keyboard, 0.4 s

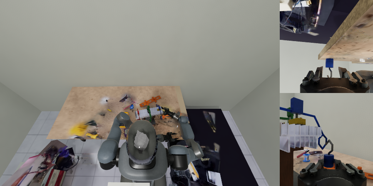R 184 1156 693, -83 0 55, 55 0 83, 26. L 354 1218 386, 92 34 20, -21 0 98, 41. Camera 1254, -2 78 62, 100 3 0

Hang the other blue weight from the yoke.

R> x26 L> d22 f6 w4 e3 x1
